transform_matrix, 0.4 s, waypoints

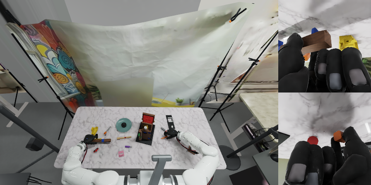R 480 -235 29, -28 64 -72, -92 -39 1, 15, tips 21 -138 206, 33 -144 183, 12 -122 113, 25 -126 115, 25 -115 98. L 436 494 49, 3 -55 -83, 100 5 1, 32, tips -16 145 192, -5 178 196, -9 130 109, -4 127 98, 8 126 85. Camera -88 66 1320, 69 -1 -73, -1 -100 1
right matrix: 0.270 -0.921 -0.281 0.480 -0.664 -0.390 0.639 -0.235 -0.698 0.014 -0.716 0.029; gripper: 0.015; thumb: 0.021 -0.138 0.206; index: 0.033 -0.144 0.183; middle: 0.012 -0.122 0.113; ring: 0.025 -0.126 0.115; little: 0.025 -0.115 0.098
left matrix: -0.032 0.999 0.034 0.436 0.831 0.045 -0.554 0.494 -0.555 0.010 -0.832 0.049; gripper: 0.032; thumb: -0.016 0.145 0.192; index: -0.005 0.178 0.196; middle: -0.009 0.130 0.109; ring: -0.004 0.127 0.098; little: 0.008 0.126 0.085

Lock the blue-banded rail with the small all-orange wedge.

right matrix: 0.076 -0.996 -0.048 0.431 -0.757 -0.089 0.648 -0.208 -0.649 -0.013 -0.760 0.174; gripper: 0.000
left matrix: 0.348 0.921 0.173 0.412 0.887 -0.264 -0.378 0.393 -0.303 0.285 -0.909 0.100; gripper: 0.000
